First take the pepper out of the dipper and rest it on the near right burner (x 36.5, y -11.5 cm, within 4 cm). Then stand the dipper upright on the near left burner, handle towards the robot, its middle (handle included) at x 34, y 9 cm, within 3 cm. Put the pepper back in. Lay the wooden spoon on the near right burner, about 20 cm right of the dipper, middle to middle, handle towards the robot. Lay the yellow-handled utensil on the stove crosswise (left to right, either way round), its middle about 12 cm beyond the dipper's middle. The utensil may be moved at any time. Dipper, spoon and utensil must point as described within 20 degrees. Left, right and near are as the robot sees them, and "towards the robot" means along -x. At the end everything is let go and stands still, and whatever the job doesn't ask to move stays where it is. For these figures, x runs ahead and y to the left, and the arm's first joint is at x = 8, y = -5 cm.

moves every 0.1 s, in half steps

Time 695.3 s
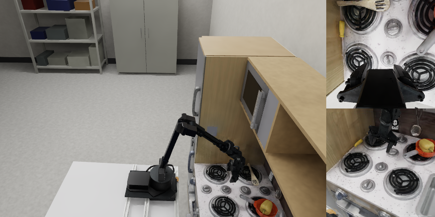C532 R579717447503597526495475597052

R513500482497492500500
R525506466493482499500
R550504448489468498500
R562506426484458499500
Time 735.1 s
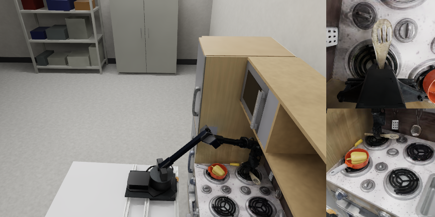C532 R607730465501600498595500531013

R425450416501448496490
R421466417500452497490
R424474423501456496490
R442480442501468496490
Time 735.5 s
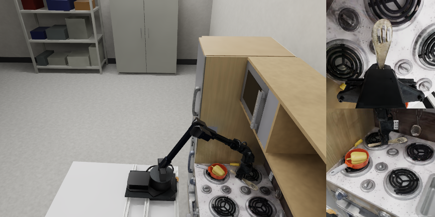C532 R592726450501600498577500564013

R457484455503478497490
R470488470503484497490
R478490477500490497490
R481492480500488497490
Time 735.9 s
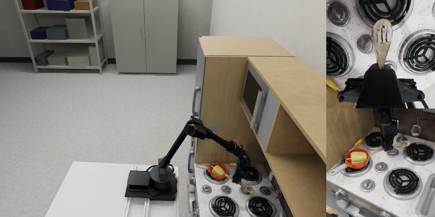C532 R586725444501600499567500574013

R479494478501486496490
R459496462500474497490
R439494445500462497490
R425496428500458497490
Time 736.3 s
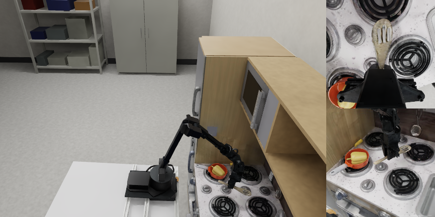C532 R576726437501600499545500589013

R414498419500454497490
R420502427501460499490
R433504436500468497490
R454518458501478499490
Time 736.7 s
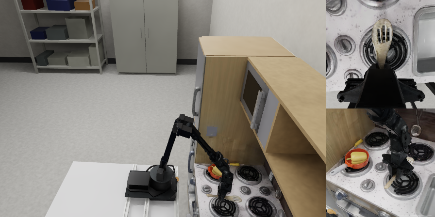C532 R562728424501600500514500599013

R466530472501484501490
R482536487501486501490
R490540499501488501490
R495538512502490504490
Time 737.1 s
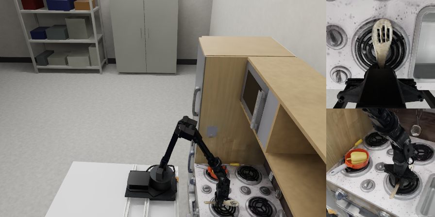C532 R560734421502600500503500600013

R495534520502492504490
R498518514
R500504506500498500490
R500498503
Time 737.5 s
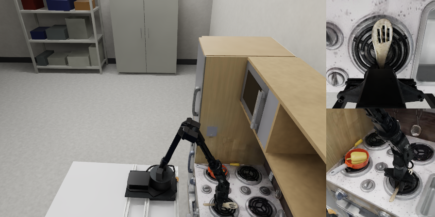C532 R560737421501600500503500600013

R499500507
R499500507
R499500507
R500498508
R502498507
R502500507
R500500508
R499500507
R500498506
R502498507
R500500508
R500500508
R500500506
R502498507
R499500507
R499498507501498499539
R502498507501498499539
R500498506500498500529
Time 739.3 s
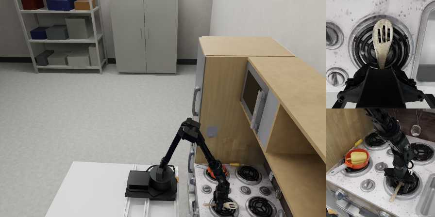C532 R560737421501600500502500600046

R499498507500498500509
R500498508
R499498507
R500486506500504500500
R503472506500510500500
R513448515501520496500
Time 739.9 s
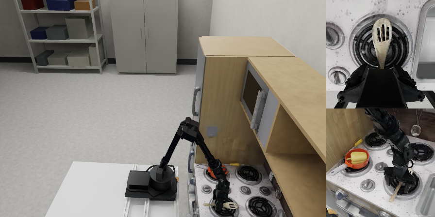C532 R559734421499600501507499600051

R524428524503528494500
R539420552504536493500
R552422577505542491500
R558448605505538494500
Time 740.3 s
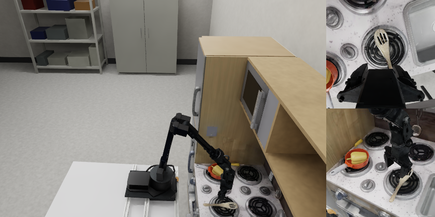C532 R566721427503600502542497591051

R561470620506536500500
R552486615507528501500
R543496607506524500500
R526502584504516501500
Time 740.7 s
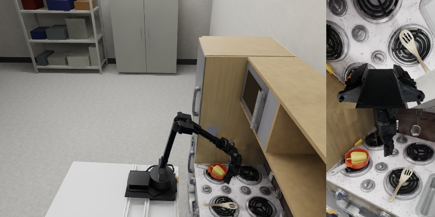C532 R577717443507600504564493576051

R519502569504508501500
R511502556503506503500
R509502549503506503500
R511502550504508501500
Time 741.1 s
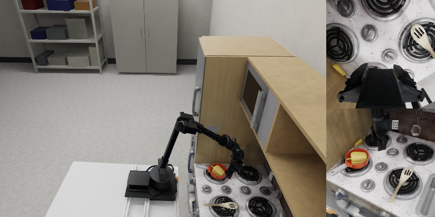C532 R581717450507600505571491570051

R511502553503510500500
R525504574503520500500
R540506596503528500500
R545510611503530500500
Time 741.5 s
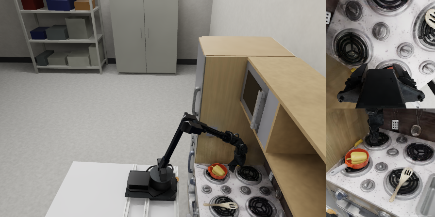C532 R589717461510599506585488551051

R545512623503534500500
R536514612503526500500
R529516602503522500500
R516522574501516501500
